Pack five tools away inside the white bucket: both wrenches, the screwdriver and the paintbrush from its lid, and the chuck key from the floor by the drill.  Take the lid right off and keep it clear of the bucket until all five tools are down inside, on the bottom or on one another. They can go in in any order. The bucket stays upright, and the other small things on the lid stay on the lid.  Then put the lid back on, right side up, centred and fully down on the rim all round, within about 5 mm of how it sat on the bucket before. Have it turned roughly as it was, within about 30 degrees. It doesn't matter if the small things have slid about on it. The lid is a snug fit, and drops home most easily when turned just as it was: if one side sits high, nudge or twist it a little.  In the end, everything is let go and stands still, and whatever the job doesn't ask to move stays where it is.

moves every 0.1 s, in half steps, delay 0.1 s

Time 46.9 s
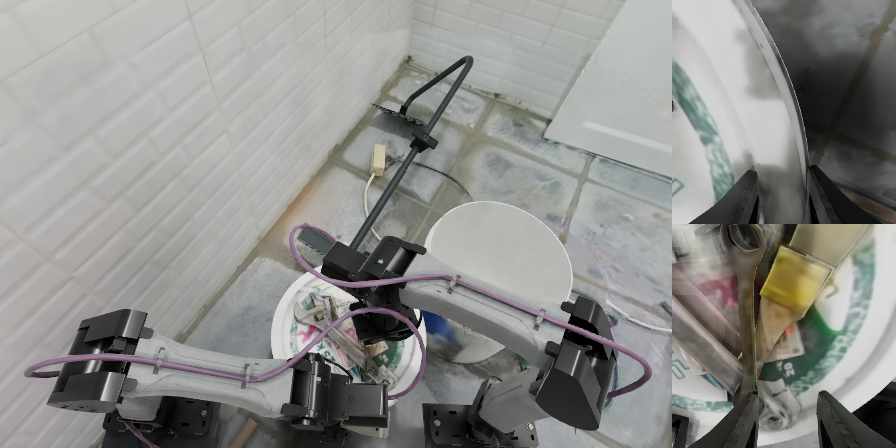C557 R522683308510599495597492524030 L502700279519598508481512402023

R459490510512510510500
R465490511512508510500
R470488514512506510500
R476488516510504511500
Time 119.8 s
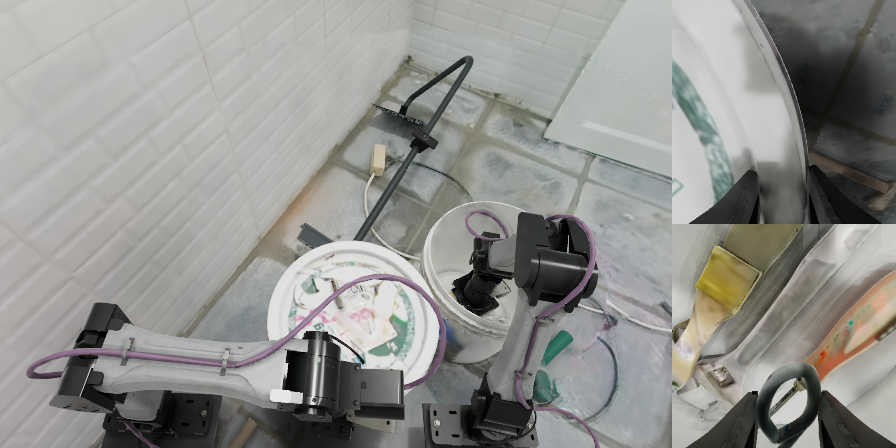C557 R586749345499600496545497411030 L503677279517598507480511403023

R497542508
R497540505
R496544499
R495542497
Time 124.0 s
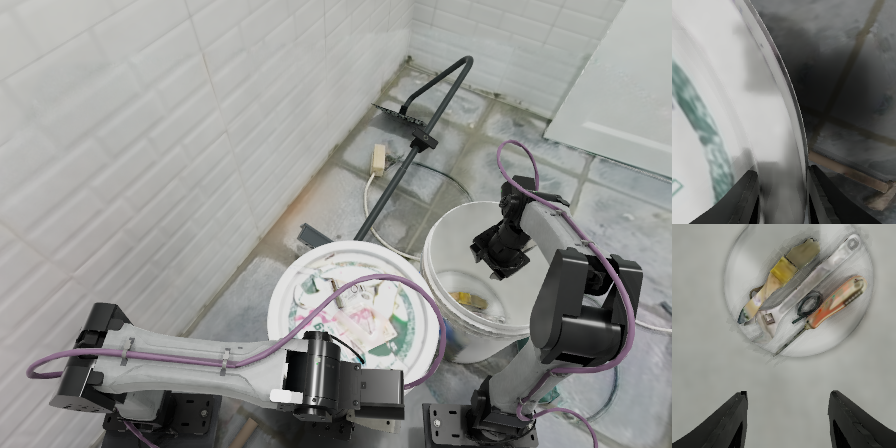C557 R587696351499600503560503420041 L503677279517598507480511403023

R481350450493440505500
R467360438493438505500
R448388421493442505500
R435410412495448505500
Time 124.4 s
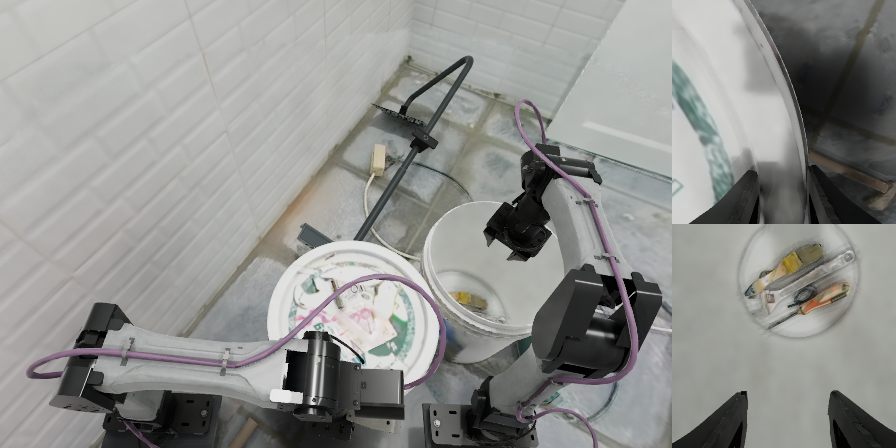C557 R585675348497600502579504439041 L503677279517598507480511403023

R427438411497454505500
R427454415499462504500
R432470419499468504500
R432482419496472503500
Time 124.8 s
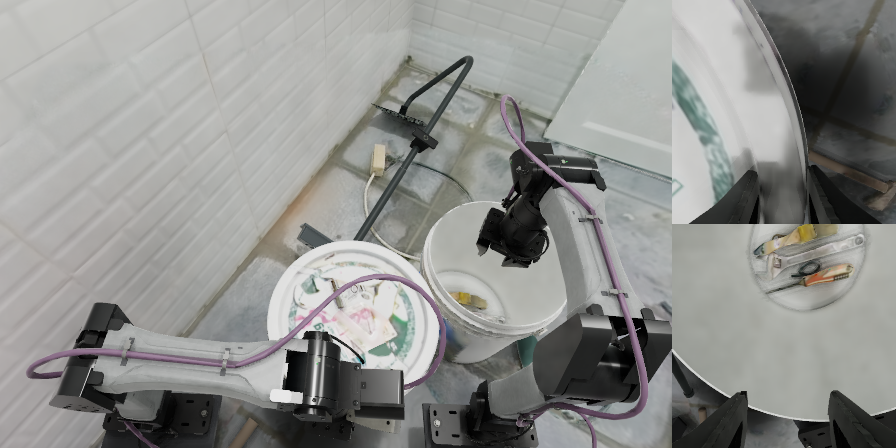C557 R575668339496600502589505455041 L503677279517598507480511403023

R432486423498474502500
R435486424498476502500
R437486426503478504500
R437486426503482504500
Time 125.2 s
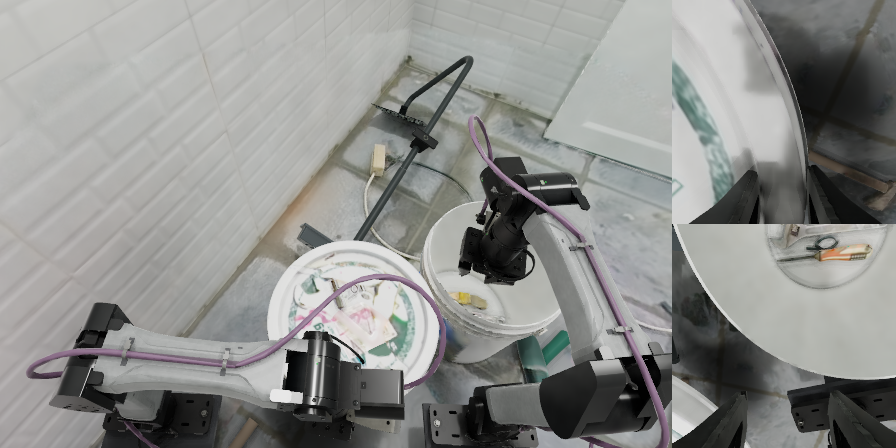C557 R564666328495600500596505471041 L503677279517598507480511403023

R437486426505482505500
R439486428505484505500
R441492430503486504500
R444498431498486502500
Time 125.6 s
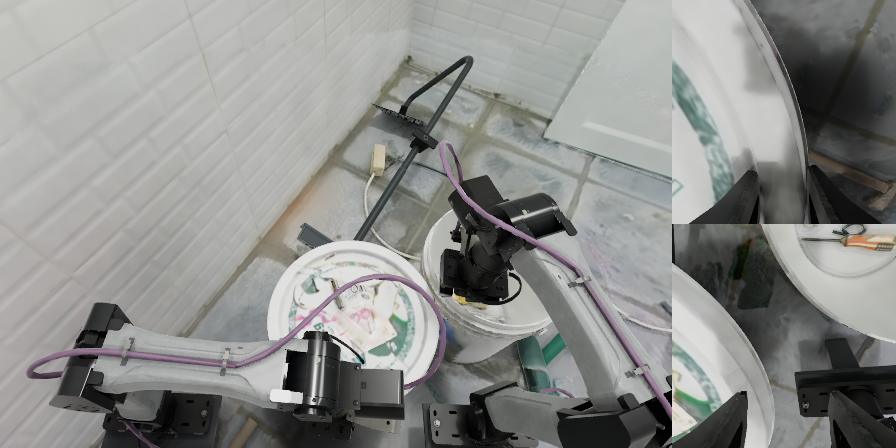C557 R552665318493600503599508485041 L503677279517598507480511403023

R465502450498494502500
R483520466496500501500
R495532477
R494538483498502500500
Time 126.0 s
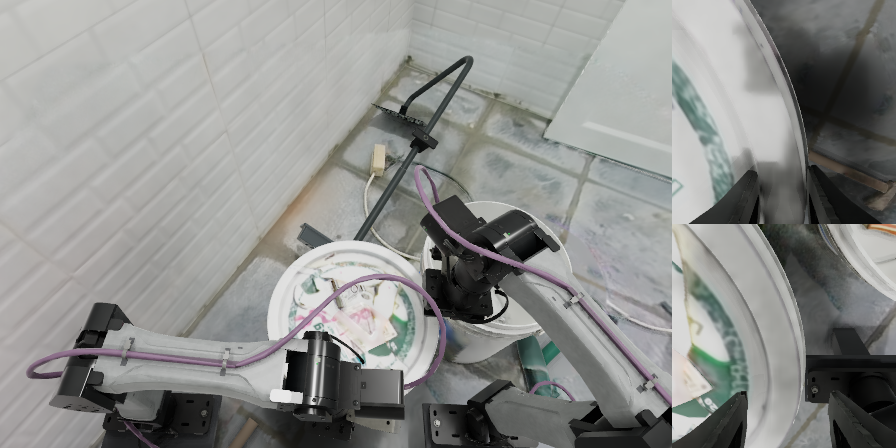C557 R546667311492600499599508492041 L503677279517598507480511403023

R491524491
R492518497507502503500
R496516501507502503500
R498518498507502503500
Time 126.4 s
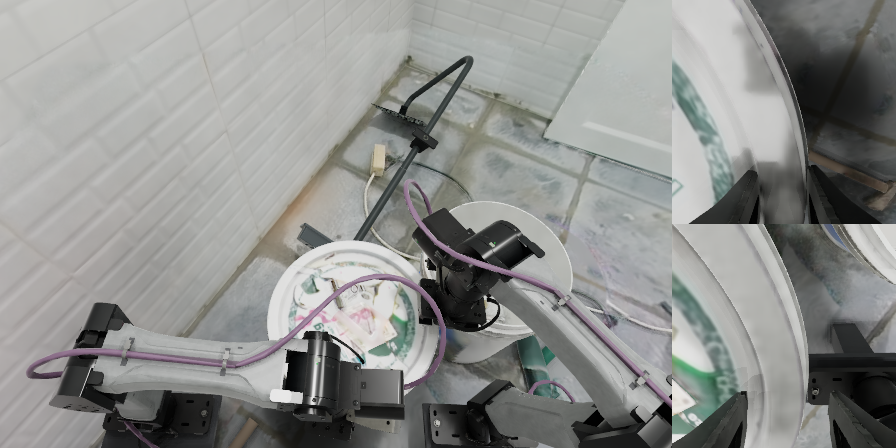C557 R545673309494600497599506492041 L503677279517598507480511403023

R498516500507502503500
R498514500507500503500
R498512500507500503500
R500512500507500503500
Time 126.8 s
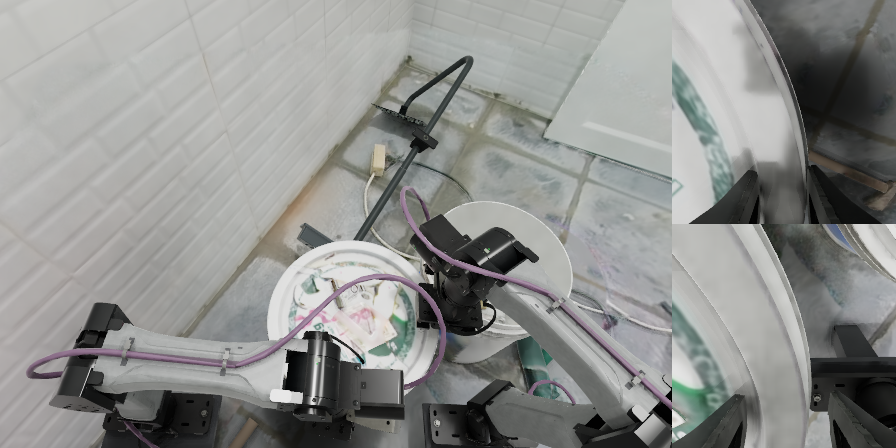C557 R545676309494600497599506491041 L503677279517598507480511403023

R500510500507500503500
R502506498
R504502497 L504500499
R504502497 L506500501
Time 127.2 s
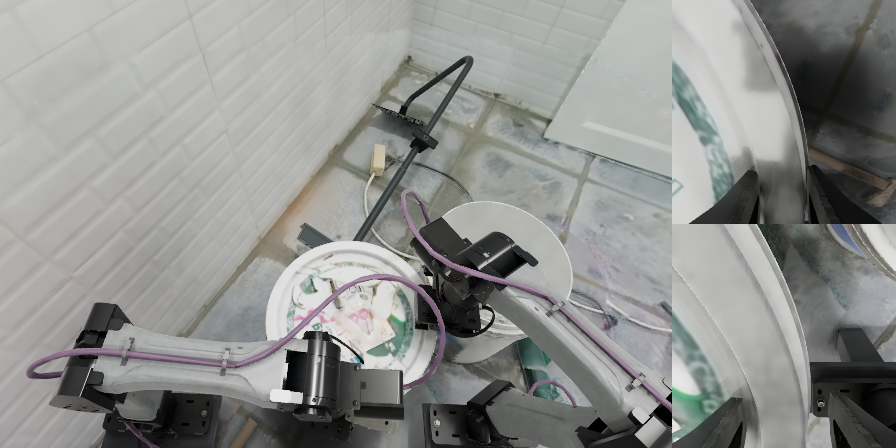C557 R544677310492600498599508491041 L502678279516599507480510403023

R506502497 L506500501
R504502497 L506500501
R506500499 L506500501
R506500499 L506500501
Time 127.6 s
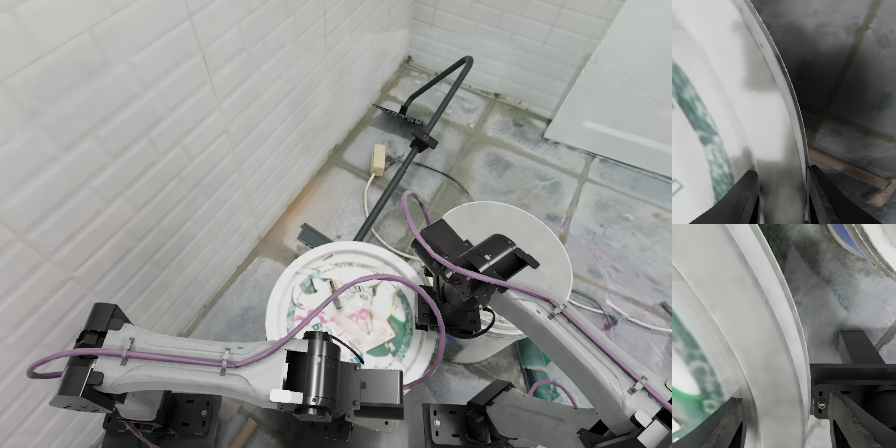C557 R544677309491600499599509491041 L502678279516599507480510402023

R504500499 L506500501
R504500499 L506500501
L504500501
L504500501
L504500501
L504500501
hold
R502500498500500498460
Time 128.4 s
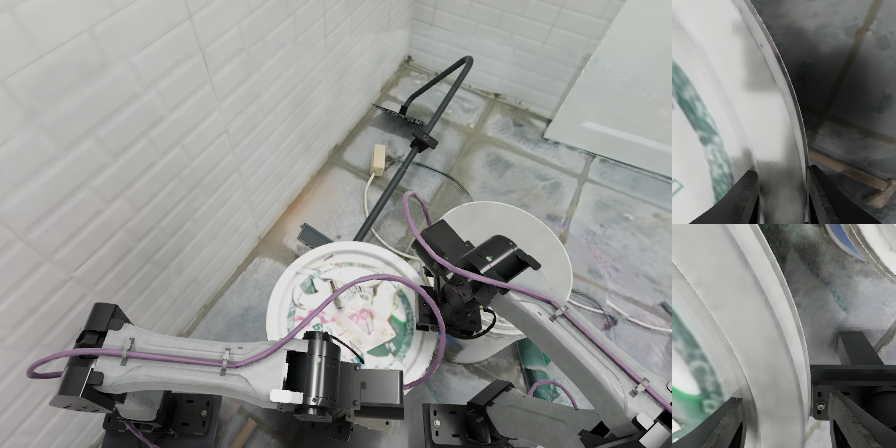C557 R544677309491600500599509491041 L502678279516598507480510402023

R502500498500500498460
R502500498498502500477
R500500500498502500477
R500500500498502500477
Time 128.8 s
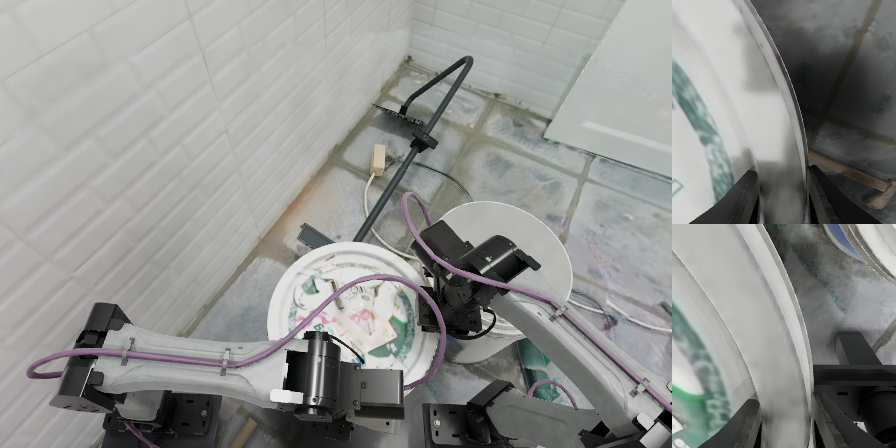C557 R545677309492600500599508492024 L503678279516598507480510403023

L500500502502498500528
L500500502502498500528
L500500500500498502523
R486494504503498510490 L484504486491500509500
R481492509506496513490 L480506485490502512500
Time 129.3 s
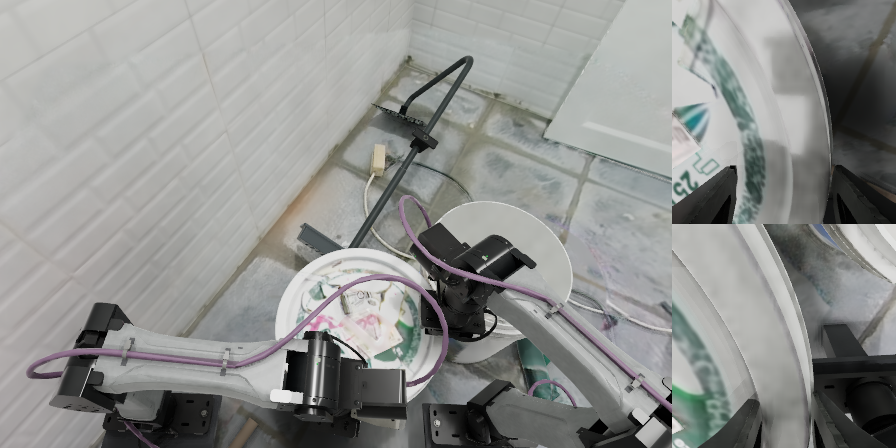C557 R548678308499600497599501490024 L506677281521597512482516403049

R481492509506496513490 L478510485490502512500
R481492507506496511490 L478512487492502511500
R483492506503496510490 L482484488493502509500
R488492504503498508490 L487456492495500507500
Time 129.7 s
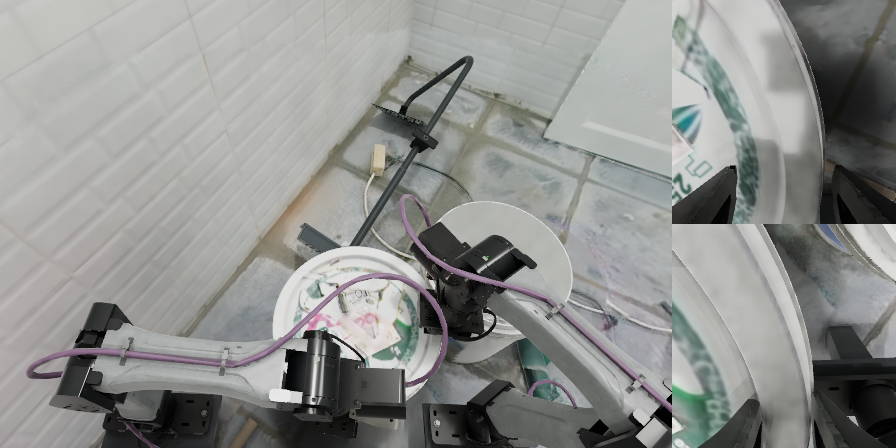C557 R546678308496600498599504490024 L504676280519598510481514403049

R492494503 L485434494497500505505
R494494503 L477432497499500504505
R524494511502504502490 L445462500499500510516
R553494519502510498490 L423484501500500512514
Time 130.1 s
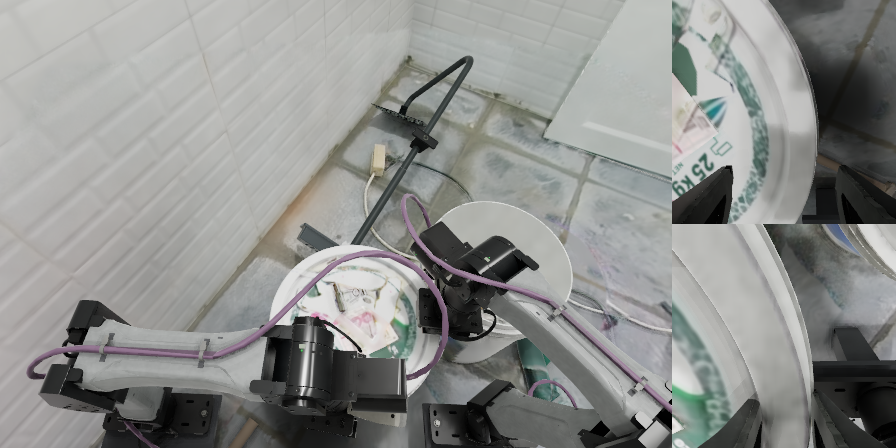C557 R545678309493600498599507491024 L503665280521597509482513403057

R576494524499514496490 L409492501499502510520
R585496518499512494490 L407492501499502506513
R587498514497506492490 L437496499499502504507
R584498510495504493490 L467504497
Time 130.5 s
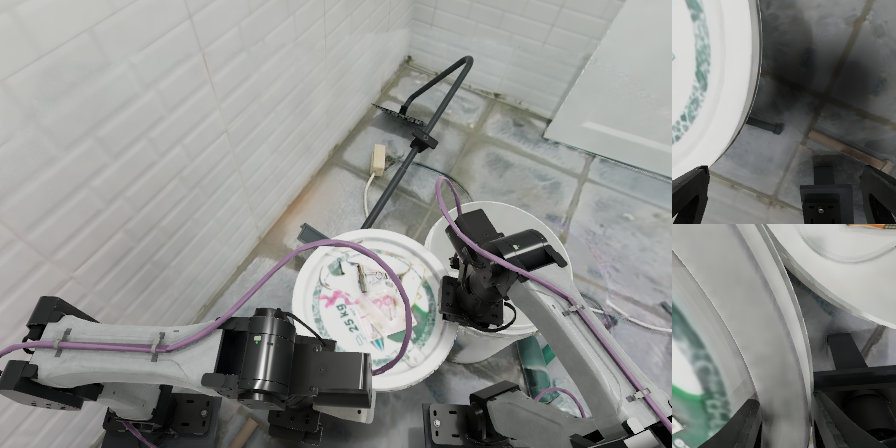C557 R556677314492600501598508480024 L491661280519598509482512402079

R584498510495504493490 L489512495
R584496510493504493490 L495518497501502506500
R585498512493504493490 L495518497501502506500
R583500512491504493490 L498512498
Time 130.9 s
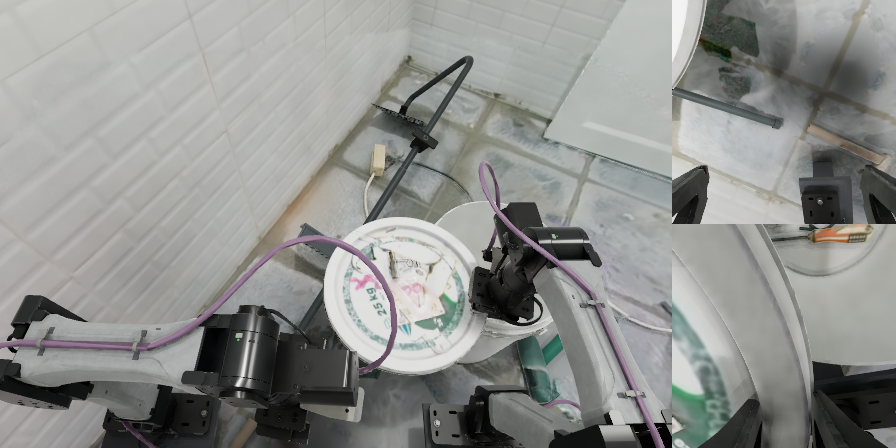C557 R570676317494600503596507471024 L488661281518598509481512402080

R583500512491504493490 L502506498
R581500513491504495490 L504504497
R581500515491506495490 L504504497
R581502513489506495490 L504504499
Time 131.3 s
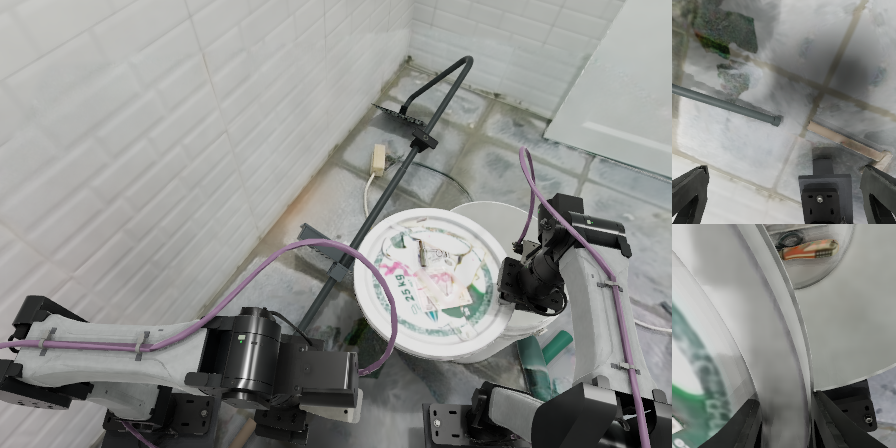C557 R583676321496600503593505465024 L488662280517598509481512403080

R581502513490508497490 L502502500
R581502513490508497490 L502502500
R580502511490510497490
R578504511490510497490
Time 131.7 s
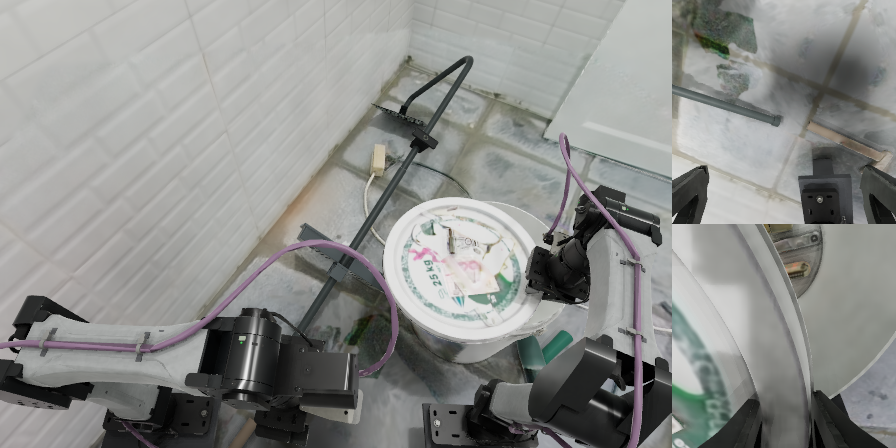C557 R599675326499600503590503457024 L488662280517598509481512403080

R551506501490506499490
R544506498488506502490
R540506496488506502490
R542506498486506504490
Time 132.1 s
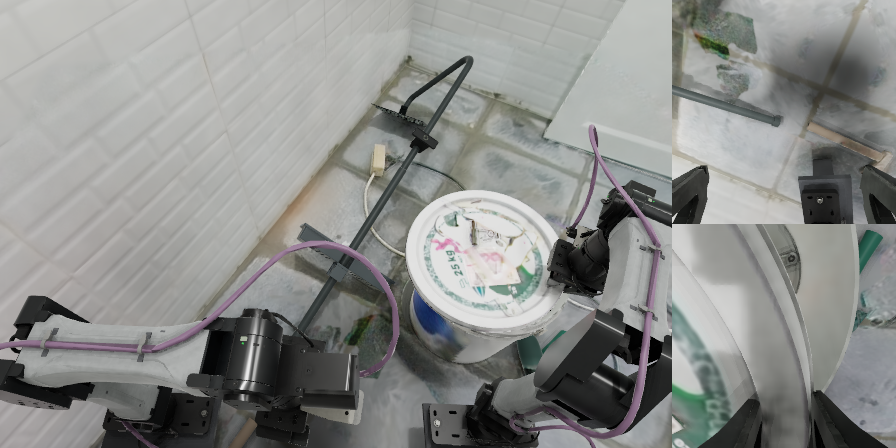C557 R609675329501600504589501454024 L488662280517598509481512403080

R529508492486506504490
R523508489486506504490
R516508488488504504490
R518508487489506506490
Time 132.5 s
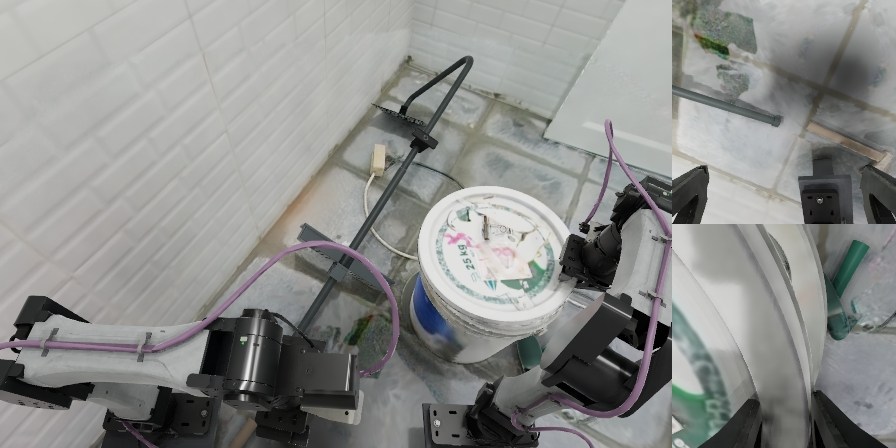C557 R614675331502600504587500452024 L488662280517598509481512403080

R516510488487506506490
R515508490487506506490
R512508488487504506490
R512508486487504506490
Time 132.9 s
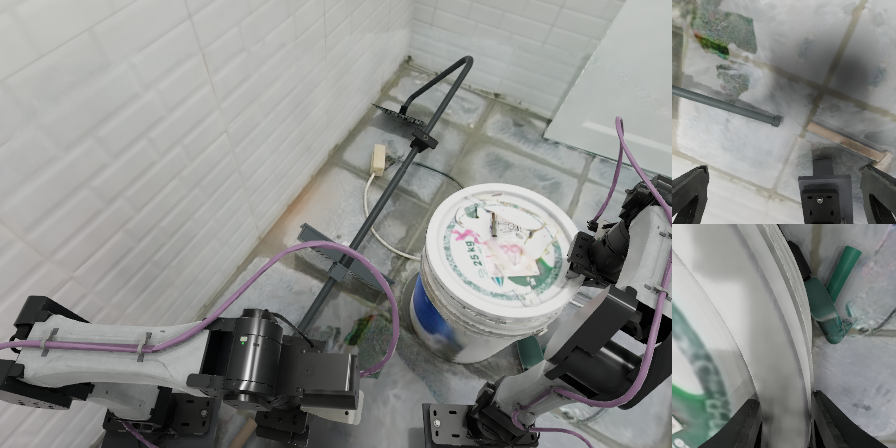C557 R618674332502600504586500450024 L488662280517598509481512403080

R510510484487506506490
R503510481487504506490
R497512480487504506490
R495510480487502506490
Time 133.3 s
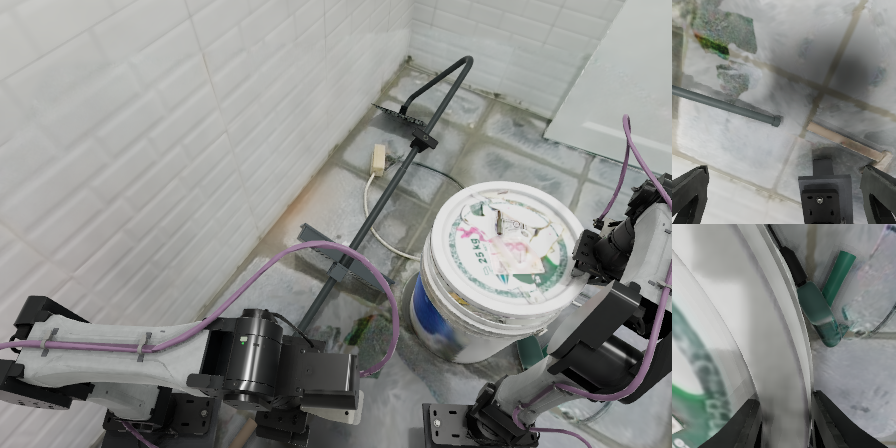C557 R620674332503600504586500449024 L488662280517598509481512403080

R493510481487502506490
R493510481487502506490
R493510481487504506490
R494510483487504506490
R494506487491502505490
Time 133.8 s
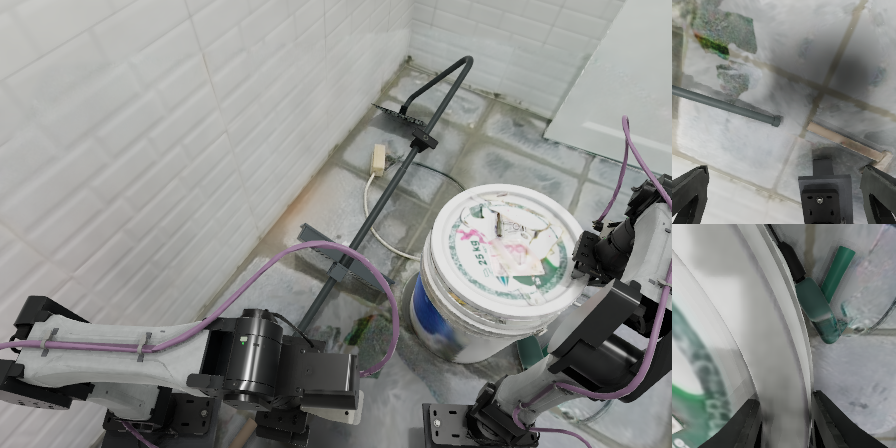C557 R619675331502600501586499449024 L488662280517598509481512403080

R497502490494502503490
R497500494
hold
hold
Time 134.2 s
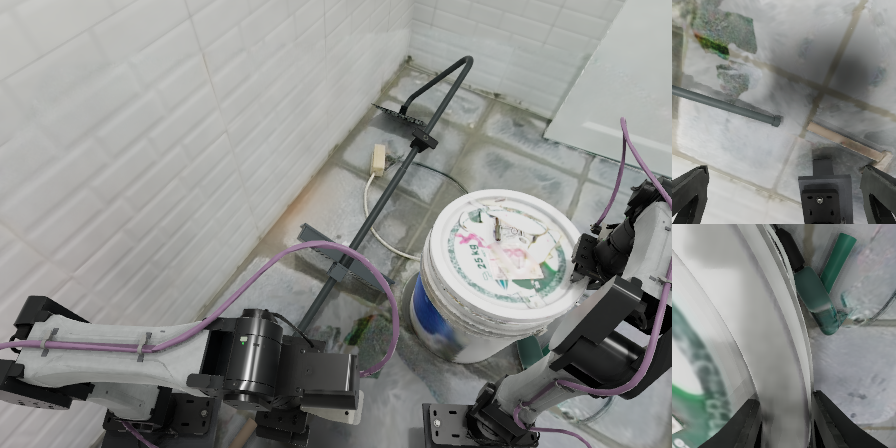C557 R619676330500600498586499448024 L488662280517598509481512403080

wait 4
R498508500
R498516500
R496520501
R496520501
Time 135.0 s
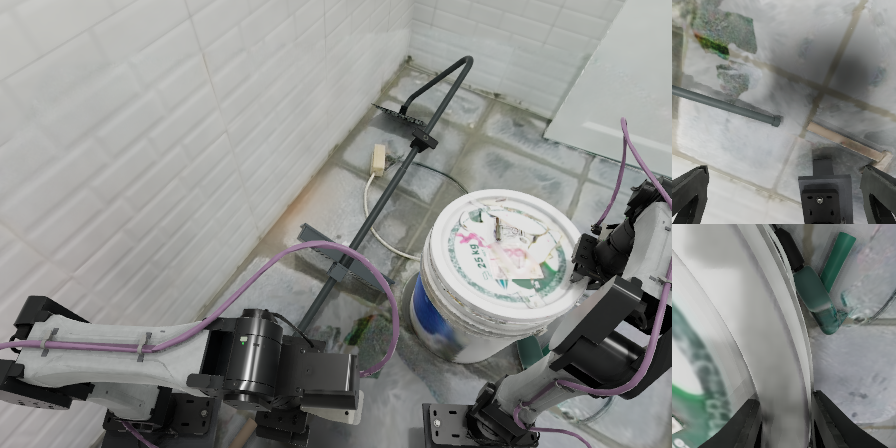C557 R619676330500600498585499448024 L488662280517598509481512403080

R496520501
R496520503
R494524503
R494524503
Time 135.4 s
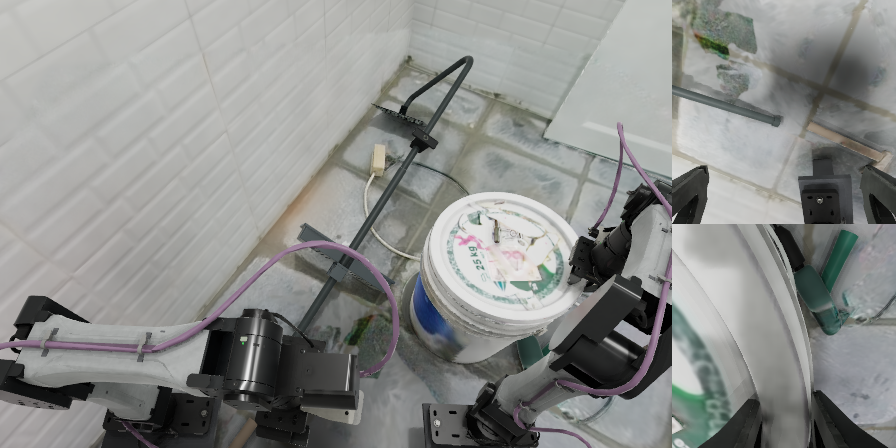C557 R619678330500600497585499447024 L488662280517598509481512403080

R494518503
R498512500
R500508500
R500506500
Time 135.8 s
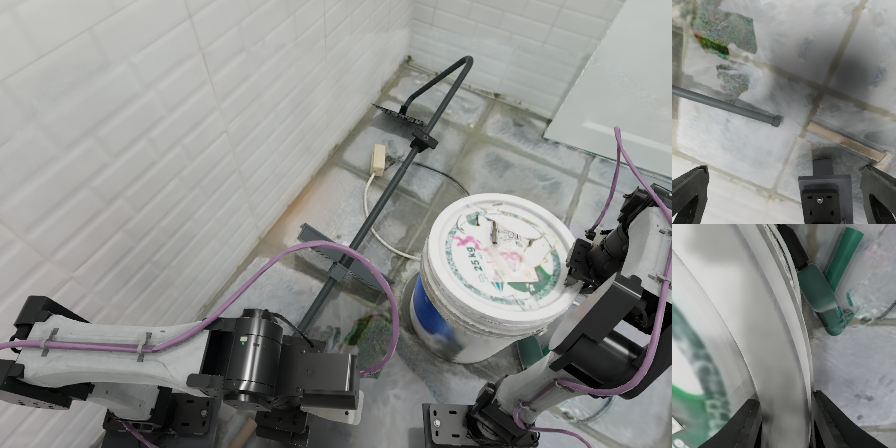C557 R618680330499600498585500447024 L488662280517598509481512403080

R500506500
R500506500
R502504498
hold
R502496502
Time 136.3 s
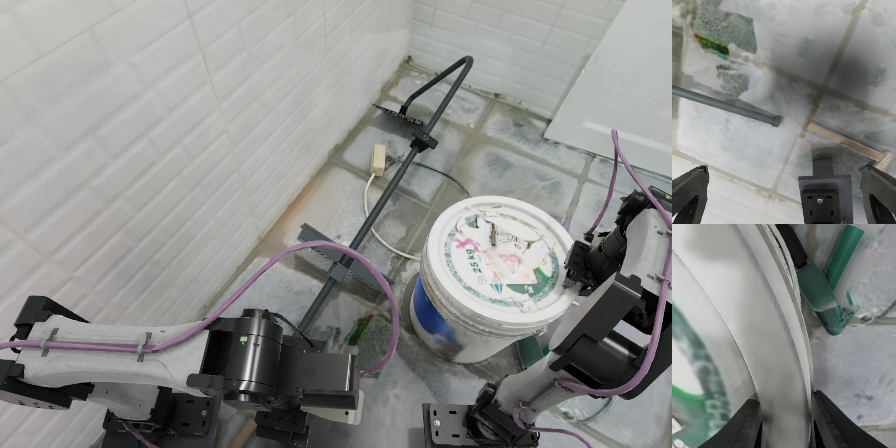C557 R618682330499600497585499447024 L488662280517598509481512403080

R502496502
hold
hold
hold
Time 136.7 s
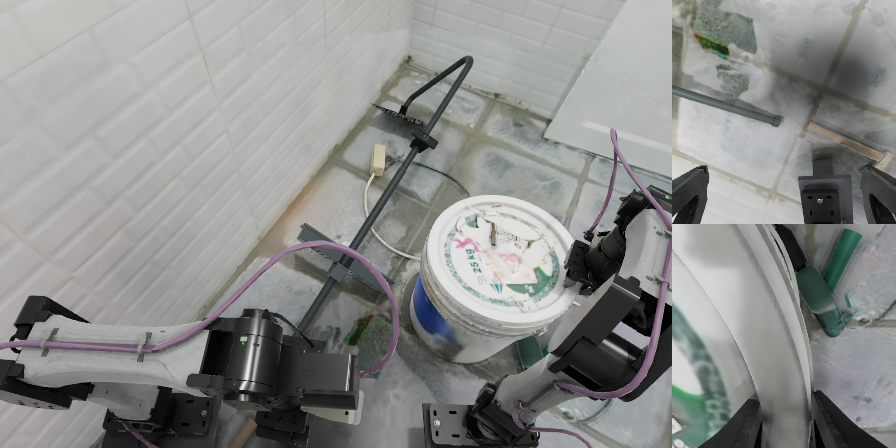C557 R618681330500600498585499447024 L488662280517598509481512403080

R504504499
R506510497502500502490
R507516495
R509518495503498504490
R508518497505498505490
R506520499505498505490
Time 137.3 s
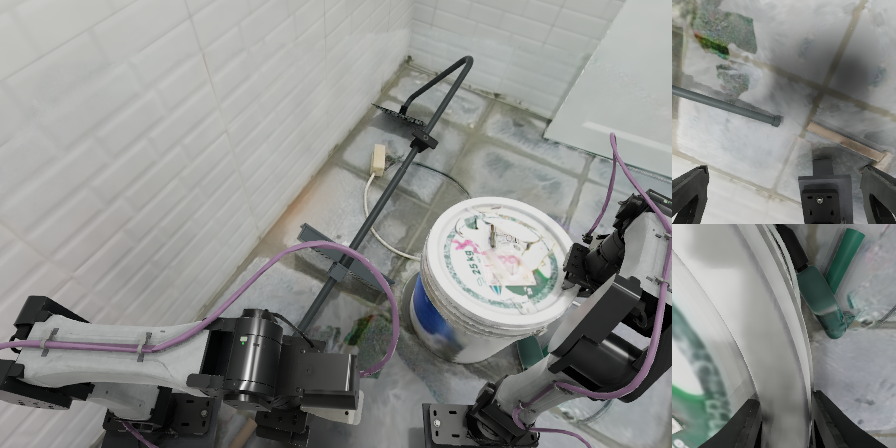C557 R618683330499600499585500447024 L488662280517598509481512403080

R506514499
R506516499
R504516499503498504490
R504518499
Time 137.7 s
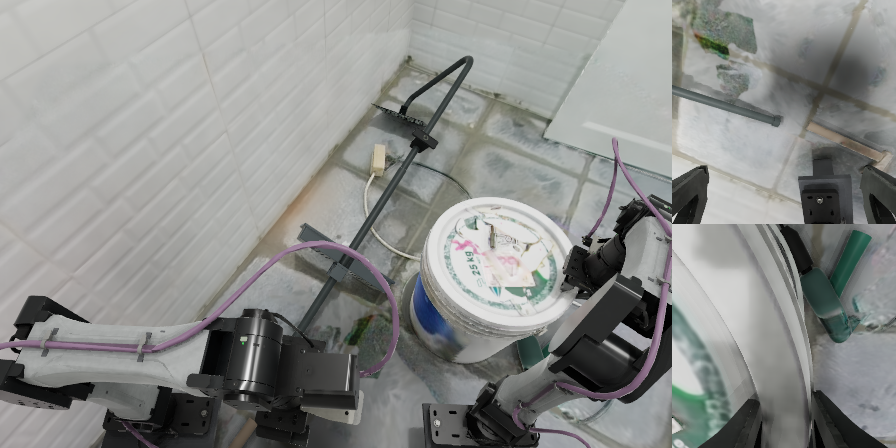C557 R619686330497600501585503448024 L488662280517598509481512403080

R502520500503498506490
R502522500
R500520500
R500516500
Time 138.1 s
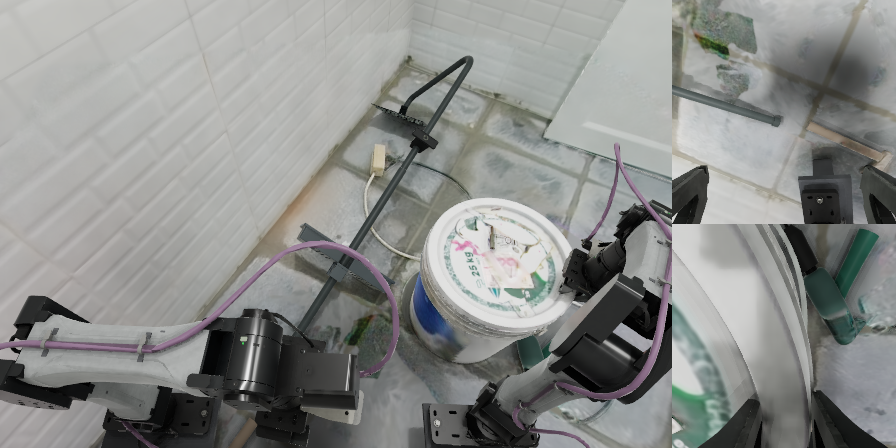C557 R619687329495600502585506447024 L488662280517598509481512403080

R502512500
R502510500
R502510500
R502510500
R502510500
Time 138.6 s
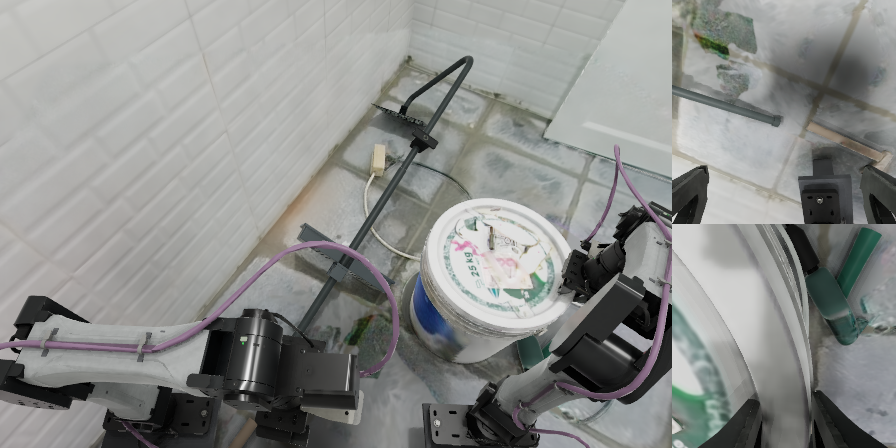C557 R618688329494600503585506447024 L488662280517598509481512403080

R502508500
R502508498
R502508498
R502508498
R502506498
R502506498
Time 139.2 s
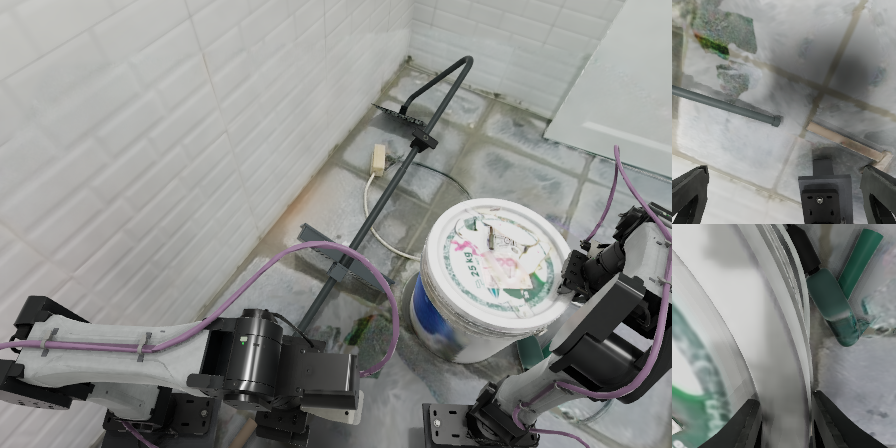C557 R618689330494600503585507448024 L488662280517598509481512403080

R500504498
R500504498
R500504498
R500504498498502502523
R500504498498502502523
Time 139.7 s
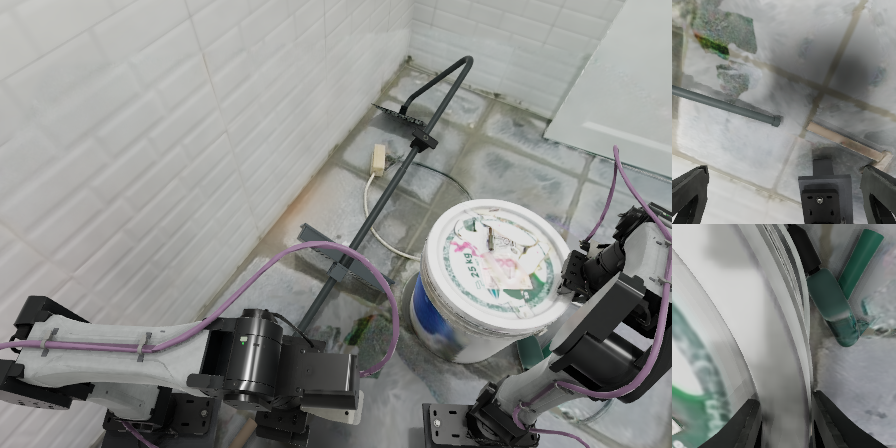C557 R619689330494600503586506449025 L488662280517598509481512403080

R500504498498502502520
R495502497
R495502497
R495502497
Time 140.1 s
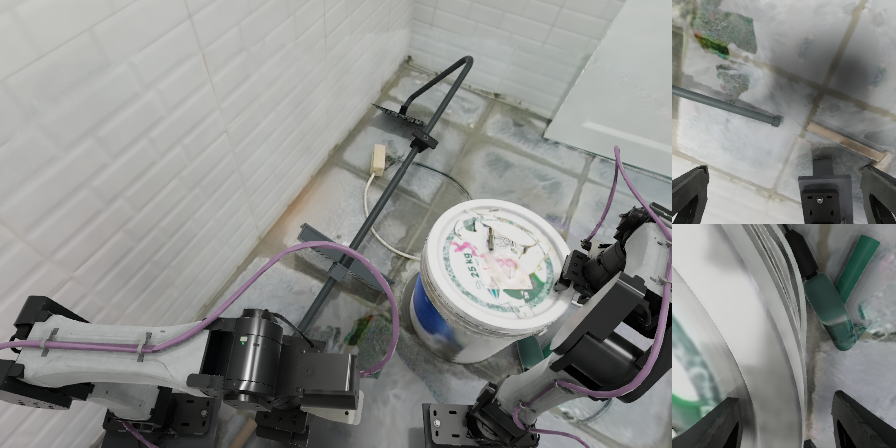C557 R620689330495600504586506449045 L488662280517598509481512403080

R493460497
R493416495
R476386473498502502535
R454374450500502500535
R449414443496502503517
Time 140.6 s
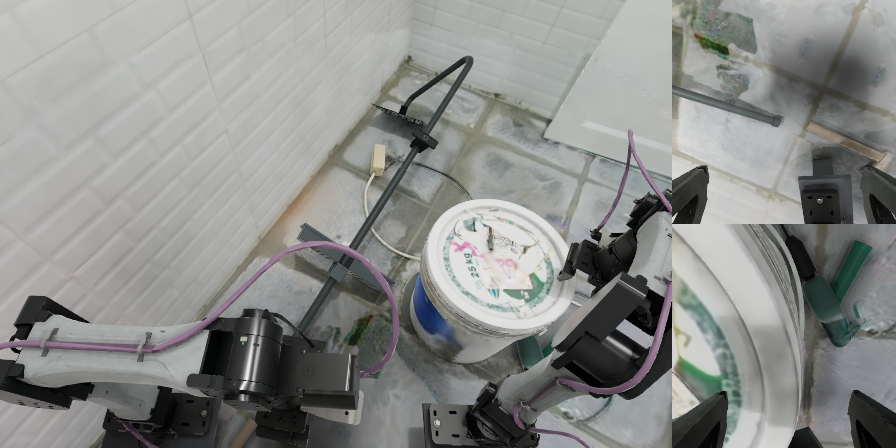C557 R620680330495600504586506449071 L488662280517598509481512403080

R459440455
R478464475
R488476488
R493476491
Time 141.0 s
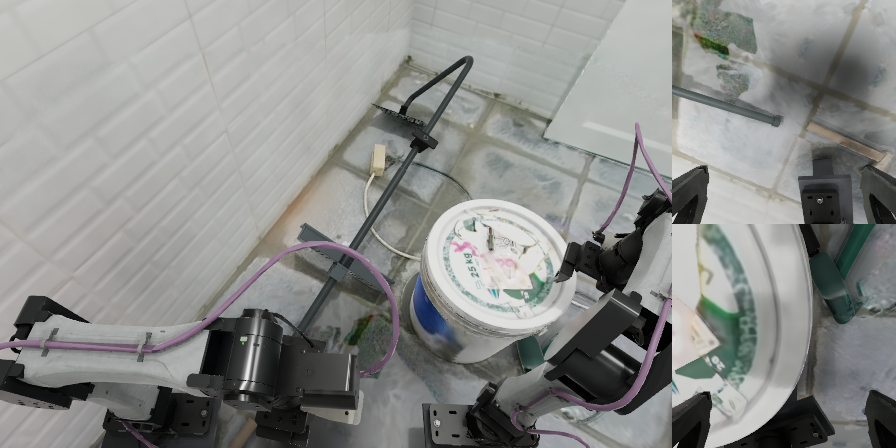C557 R615673325493600501586507449079 L488662280517598509481512403080

R495476493
R497478494
R497482496
R500488498
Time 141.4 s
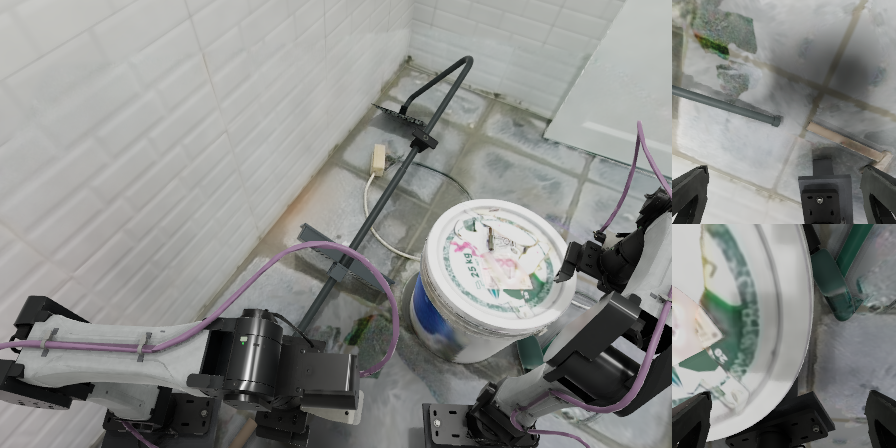C557 R614671324494600502586506449079 L488662280517598509481512403080

R500496500
hold
hold
hold
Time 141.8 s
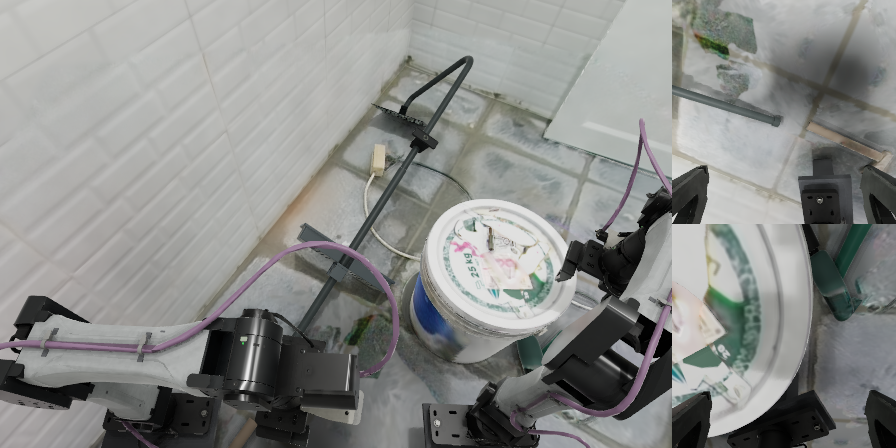C557 R614670324494600502585506448079 L488662280517598509481512403080

hold
hold
hold
hold
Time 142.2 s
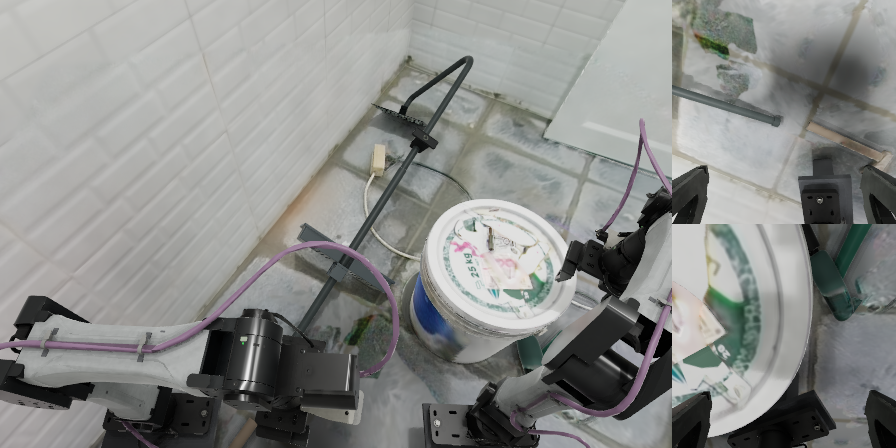C557 R614670324494600502585506448079 L488662280517598509481512403080

hold
hold
hold
hold
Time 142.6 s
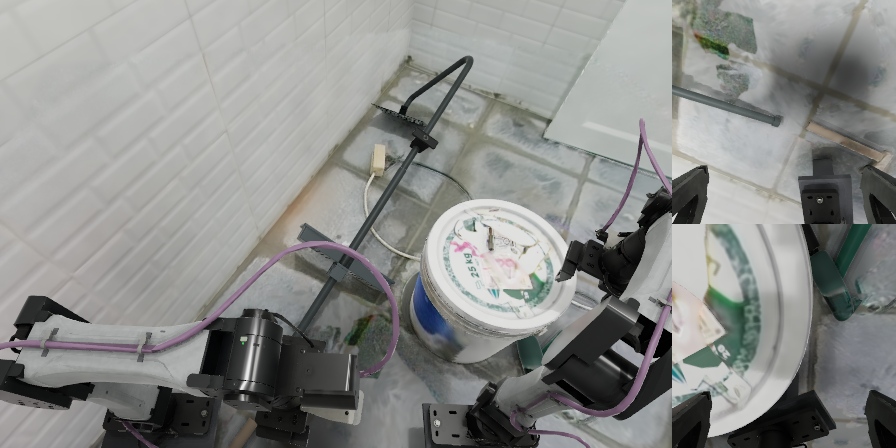C557 R614670324494600502585506448079 L488662280517598509481512403080

hold
hold
hold
hold
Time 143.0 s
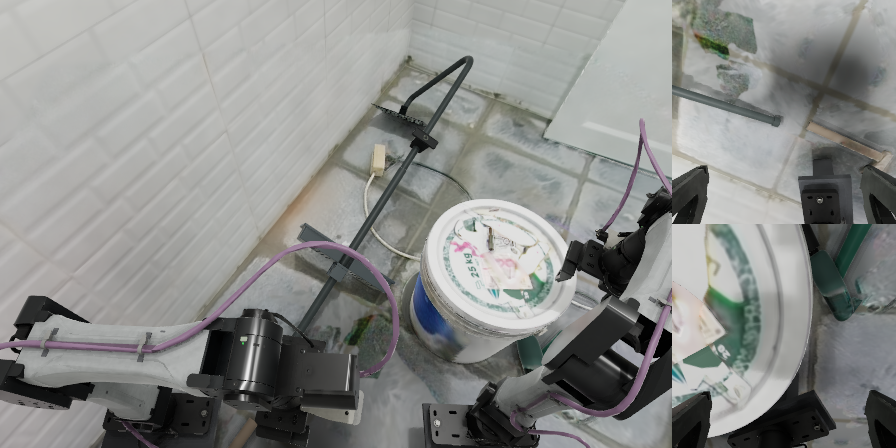C557 R614670324494600502585506448079 L488662280517598509481512403080

done
